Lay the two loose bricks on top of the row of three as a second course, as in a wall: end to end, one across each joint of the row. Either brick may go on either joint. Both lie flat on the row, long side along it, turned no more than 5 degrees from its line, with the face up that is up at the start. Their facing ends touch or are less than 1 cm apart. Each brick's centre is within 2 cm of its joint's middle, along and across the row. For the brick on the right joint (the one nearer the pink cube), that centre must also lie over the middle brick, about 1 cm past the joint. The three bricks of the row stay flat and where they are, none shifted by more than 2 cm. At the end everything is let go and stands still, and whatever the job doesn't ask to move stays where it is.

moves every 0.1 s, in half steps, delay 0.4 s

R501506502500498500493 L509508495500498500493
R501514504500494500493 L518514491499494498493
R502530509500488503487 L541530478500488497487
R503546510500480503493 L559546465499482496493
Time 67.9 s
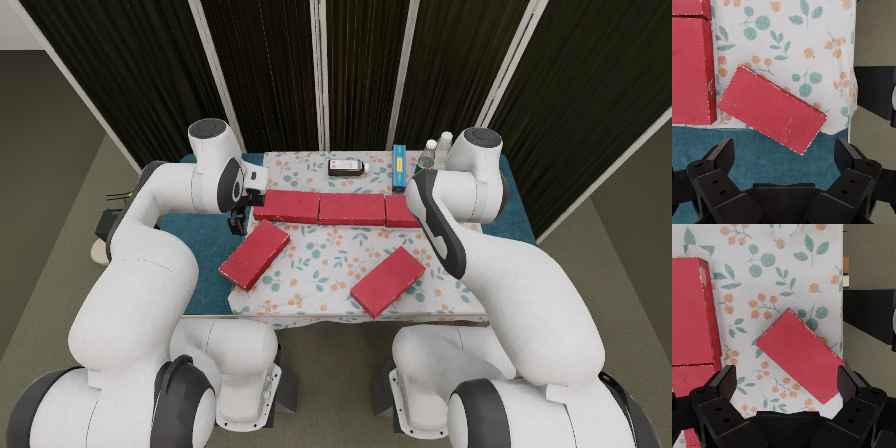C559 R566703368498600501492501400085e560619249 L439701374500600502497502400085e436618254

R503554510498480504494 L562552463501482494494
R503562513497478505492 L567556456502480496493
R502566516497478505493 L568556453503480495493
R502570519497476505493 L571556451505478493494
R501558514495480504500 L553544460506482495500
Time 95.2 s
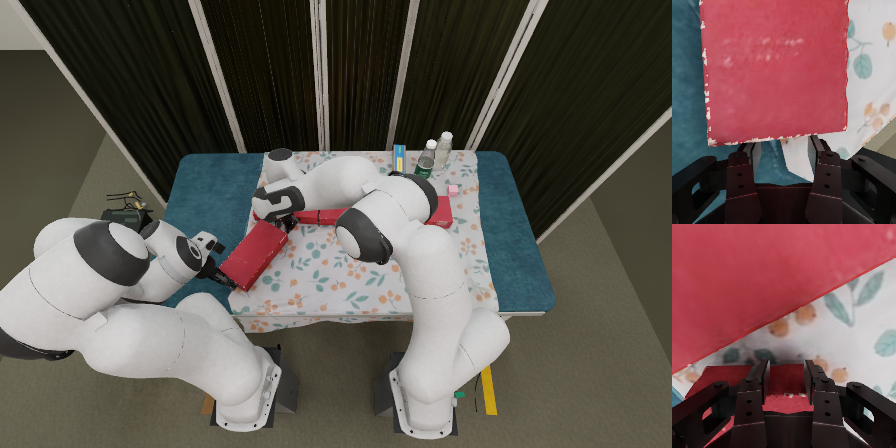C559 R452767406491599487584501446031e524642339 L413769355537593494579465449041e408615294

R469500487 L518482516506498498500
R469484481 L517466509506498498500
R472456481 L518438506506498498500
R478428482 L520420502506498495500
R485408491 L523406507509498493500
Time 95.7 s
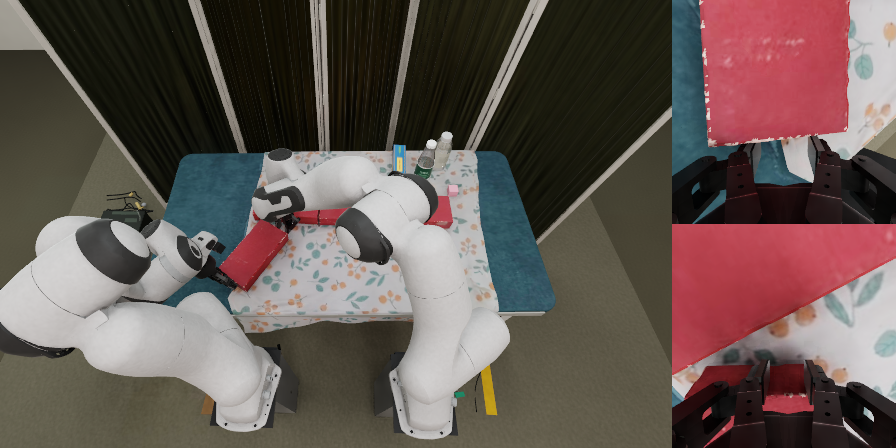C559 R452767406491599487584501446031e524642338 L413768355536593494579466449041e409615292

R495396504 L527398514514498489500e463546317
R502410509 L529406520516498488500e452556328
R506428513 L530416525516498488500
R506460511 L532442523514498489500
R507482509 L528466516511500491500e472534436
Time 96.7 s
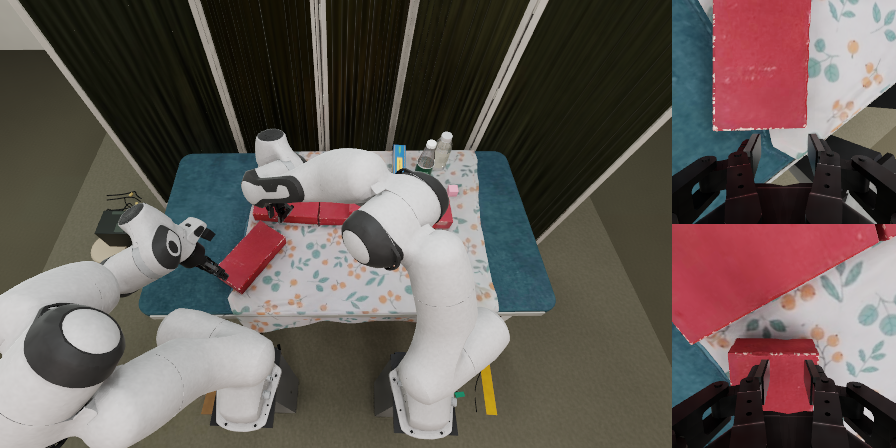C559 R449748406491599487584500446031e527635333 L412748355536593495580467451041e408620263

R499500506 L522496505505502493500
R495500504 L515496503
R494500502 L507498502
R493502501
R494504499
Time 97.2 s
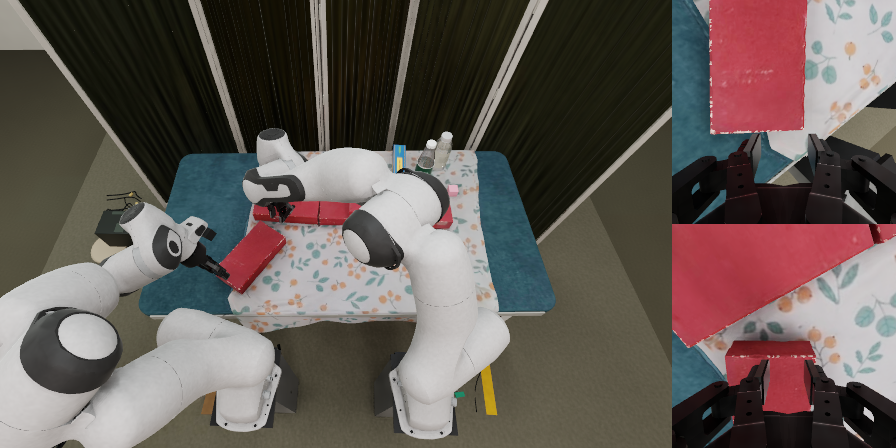C559 R450748406492599486584499446031e527635334 L414748355537593495580466450041e407621262

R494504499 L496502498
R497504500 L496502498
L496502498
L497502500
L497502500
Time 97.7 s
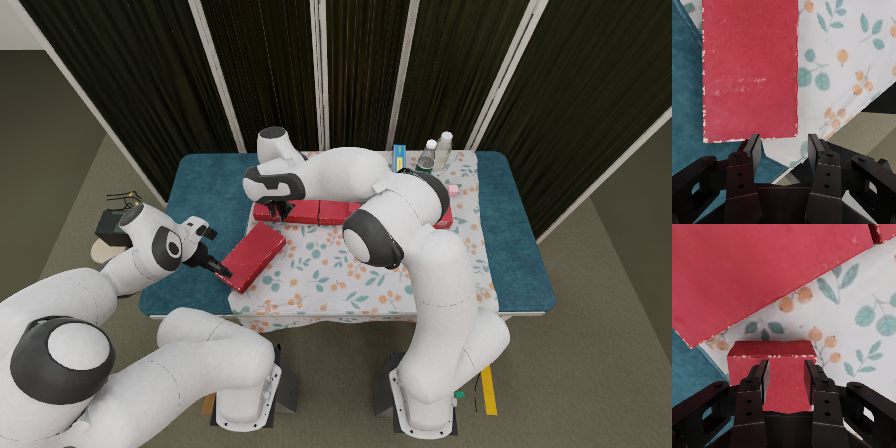C559 R450748406491599485584500445031e527636334 L415747356539592497579465449041e406622260

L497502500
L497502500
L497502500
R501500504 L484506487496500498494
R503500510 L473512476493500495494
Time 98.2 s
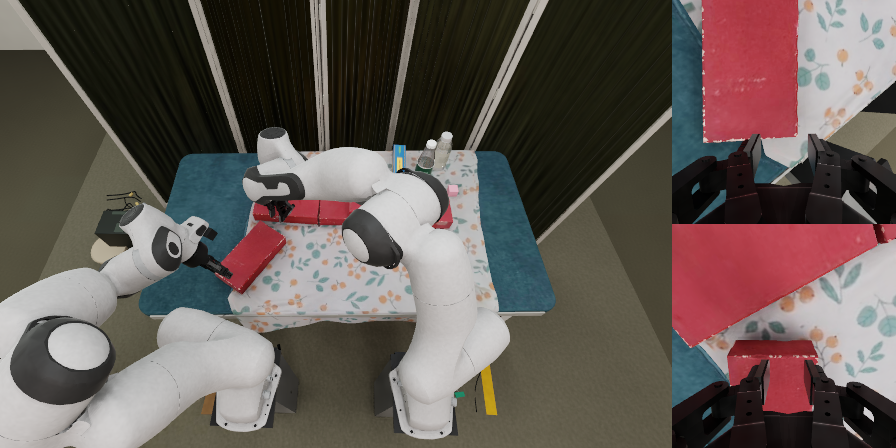C559 R450749407491598485584500446031e527636334 L415747356539592497579465449041e405623260

R503508513 L459516461493502491489e474518487
R502514516 L444520453491504489494e466524483
R504526512 L449524462494504487495
R505534509 L464524478497504487500
R503540507 L482526494501504492500
R502542509 L491530502502506496500e462516513
R502556509 L495548507e456508538
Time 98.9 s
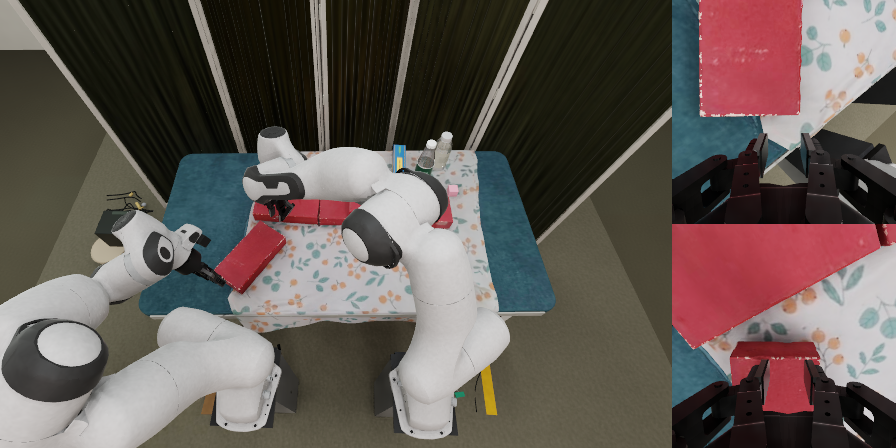C559 R450749408490598485584500446031e527637335 L409751348542590491578459452029e403624259

R502568509 L497564515
R501578507 L499572521
R501578507 L495574519
R501560507 L486556514499502506500
R492540506 L481540515499502508500
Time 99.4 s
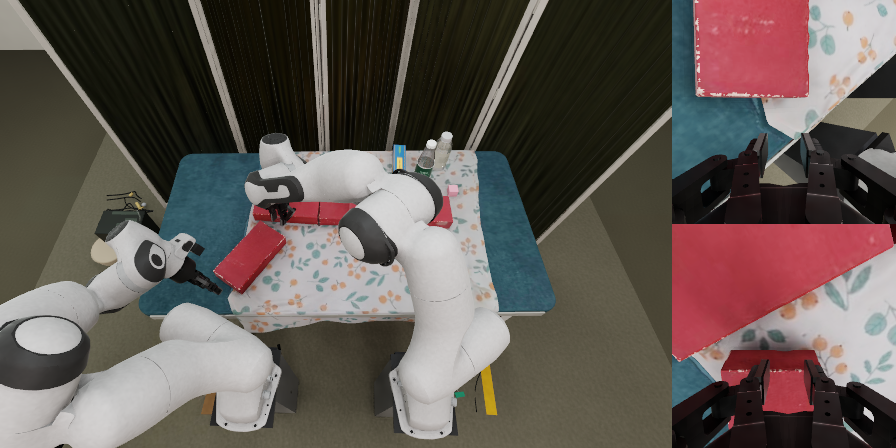C559 R450758407491598484584499446031e525640338 L408758346547588490575455451029e396627263

R482526507 L482530519500502510500
R473510504 L484520525502500509500
R469504499 L490512526501500507500
R469502497 L491506527501500507500
R475502494 L491504527502498506500
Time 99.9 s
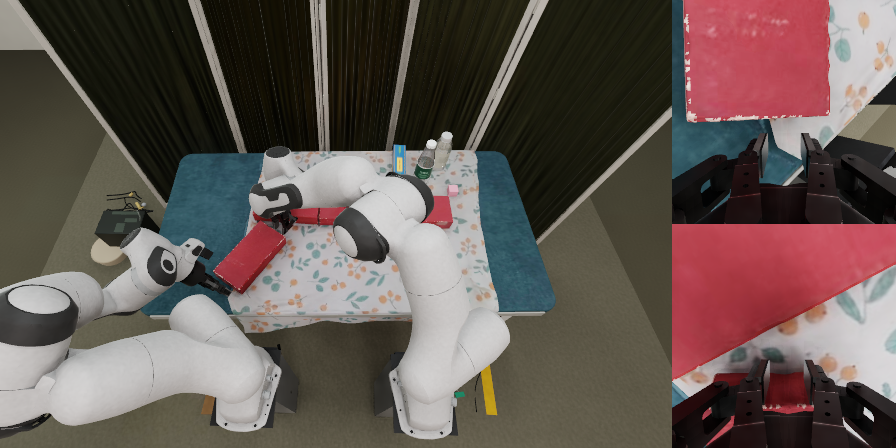C559 R450769407491598483584499446031e523646341 L411768349549587490574453451029e388629273

R479502493 L493502526502498506500
R484504490 L492502525504498505500
R484506487 L493500526504498505500
R485506484 L493500526505498503500
R487506487 L490500523505498503500e498500507
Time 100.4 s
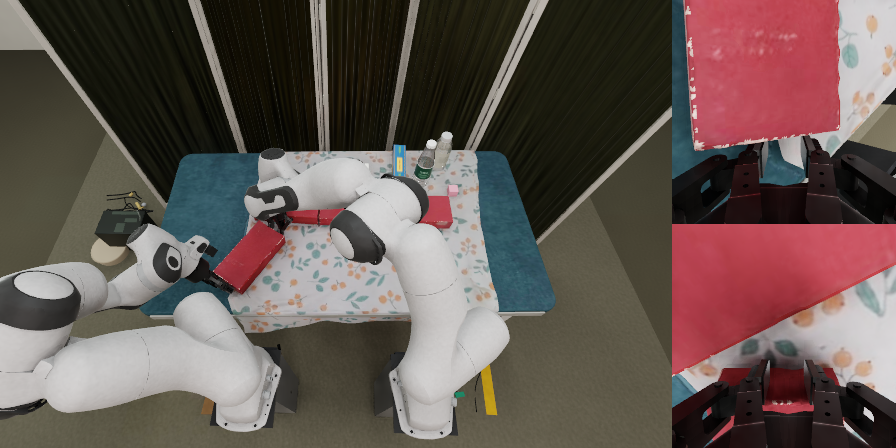C559 R446769407490598484585500447031e521647341 L412770351547587489574454451029e386629277

R490506490 L488498520505498503500
R490506490 L488498520507498505500
R490506490 L488498520507498505500
R490506490 L488498520505496503500
R490506490 L489498519505496503500
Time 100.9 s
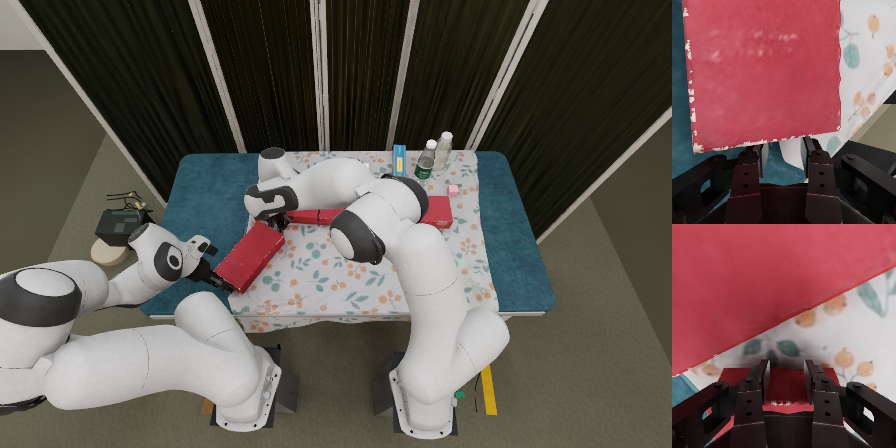C559 R446769407490598484585500447031e521647341 L412770352547587488574454451029e386629278

R490506490 L491498520505496503500
R491506489 L491498520505498503500
R494506489 L494498518507498502500
R494506489 L495498517507498502500
R497506490 L498498517507498502500
R495506491 L498498517506498501500
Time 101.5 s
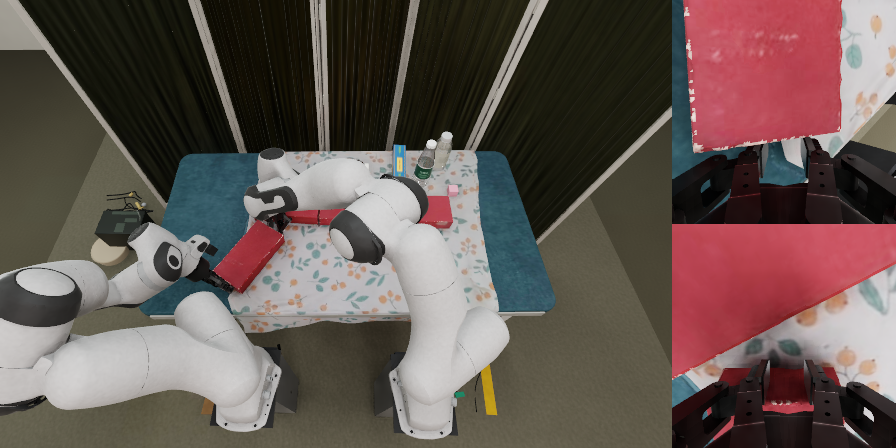C559 R445769407489598485584501446031e521647341 L411770352546588488574454452029e386629278

R497506490 L498498517506498501500
R497506490 L498498517506498501500
R497506490 L498498517506498501500
R497506490 L498498517506498501500
R497506490 L498498517506498501500
R497506490 L498498517506498501500
R497506490 L498498517506498501500
R494498489500500497500 L497492518506500501500
R493492488 L495484519
R489478486500504497500 L490470523506502501500
R489464483500506497500 L484456525506506501500
R488448482500510497500 L480444529504510499500
R491434479498514497500 L477436532503514498500
R495424478498518497500 L475430536505518496500
R498418478498520497500 L474428538507522492500
